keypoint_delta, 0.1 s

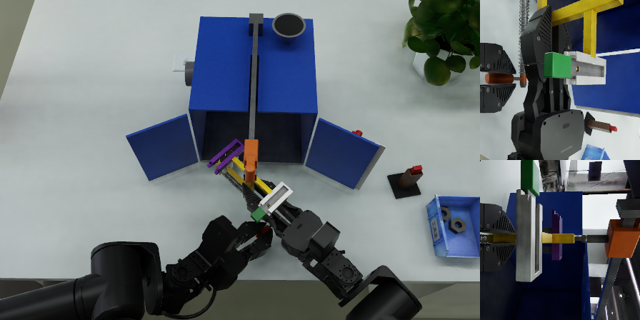R 10 767 335, -69 4 72, 72 -1 70, 12. L 36 811 251, 57 59 57, 70 1 -71, 13. Camera 871, -1 89 46, 100 1 0

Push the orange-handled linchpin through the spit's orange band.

R500500500508500508491500491 L504500504490500510509500491
